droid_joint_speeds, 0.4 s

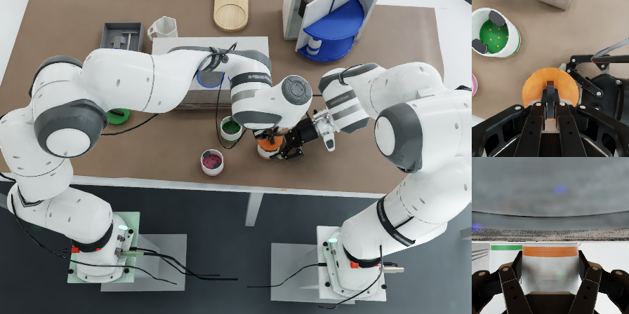R joints 19 7 -6 -152 75 109 22, 283 -116 19, -31 86 -40, -94 -33 0, 70. L joints -18 20 -55 -111 31 119 -107, 290 -116 94, 14 7 -99, 40 -92 -1, 11. Camera -187 -27 1094, 37 1 -93, 6 -100 1

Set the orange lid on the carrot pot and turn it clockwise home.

[0.00, 0.00, 0.00, 0.00, 0.00, 0.00, 0.00, 0.66, -0.04, 0.05, 0.01, -0.01, 0.06, 0.02, -0.07, 1.00]
